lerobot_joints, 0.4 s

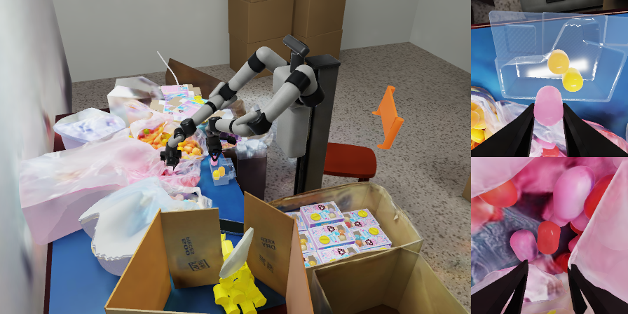R joints -36 18 -44 -72 -33 43 -59, 569 -146 75, 22 1 -98, 95 -23 21, 43. L joints -57 9 -83 -83 -41 -24 -67, 345 -106 108, 0 -1 -100, 13 99 -1, 31. Camera 856 1552 1296, -29 -77 -56, -94 35 0
{"right_j1.pos": -35.9, "right_j2.pos": 18.4, "right_j3.pos": -44.1, "right_j4.pos": -72.4, "right_j5.pos": -33.4, "right_j6.pos": 42.9, "right_j7.pos": -59.0, "right_grip.pos": 48, "left_j1.pos": -57.4, "left_j2.pos": 8.8, "left_j3.pos": -82.7, "left_j4.pos": -83.4, "left_j5.pos": -40.9, "left_j6.pos": -23.8, "left_j7.pos": -67.5, "left_grip.pos": 35}

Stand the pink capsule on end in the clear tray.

{"right_j1.pos": -35.8, "right_j2.pos": 17.5, "right_j3.pos": -43.6, "right_j4.pos": -71.1, "right_j5.pos": -33.9, "right_j6.pos": 42.1, "right_j7.pos": -58.8, "right_grip.pos": 49, "left_j1.pos": -57.1, "left_j2.pos": 8.4, "left_j3.pos": -82.8, "left_j4.pos": -82.9, "left_j5.pos": -41.3, "left_j6.pos": -24.3, "left_j7.pos": -67.5, "left_grip.pos": 28}
